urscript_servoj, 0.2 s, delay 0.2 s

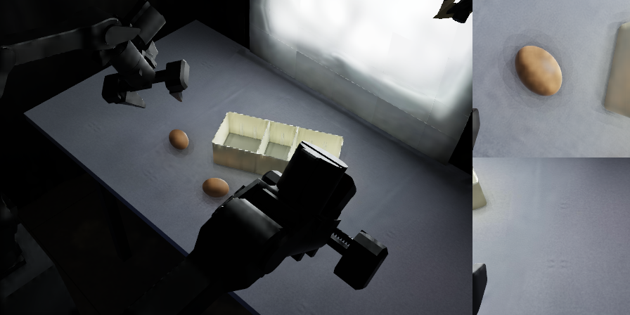R joints 1 70 73 -44 -1 1, 353 -242 274, 76 2 -65, 2 -100 -1, 86. L joints 3 102 91 -54 3 -39, 425 263 162, 42 -3 -91, 60 -74 30, 86. Camera -28 -432 830, 49 49 -72, 71 -70 0
servoj([0.0180, 1.2259, 1.2757, -0.7648, -0.0119, 0.0110]) # right
rq_move(0) # right
servoj([0.0550, 1.7737, 1.5801, -0.9454, 0.0527, -0.6851]) # left
rq_move(0) # left

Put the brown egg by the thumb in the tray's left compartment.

servoj([0.0757, 2.0480, 1.7371, -1.0334, 0.0897, -1.0257]) # left
